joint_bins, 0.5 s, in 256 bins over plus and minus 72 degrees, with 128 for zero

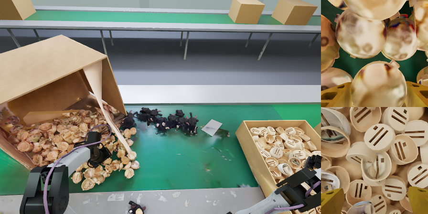R joints -68 127 133 -79 0 -24, 178 -752 213, 10 -27 -96, -70 -70 12, 70. L joints -1 97 55 -31 2 -40, 343 287 62, 29 -4 -95, 60 -77 22, 51. Camera -66 2 907, 69 -5 -72, -4 -100 3

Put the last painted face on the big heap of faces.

128 128 128 128 128 128 188 128 128 128 128 128 128 184
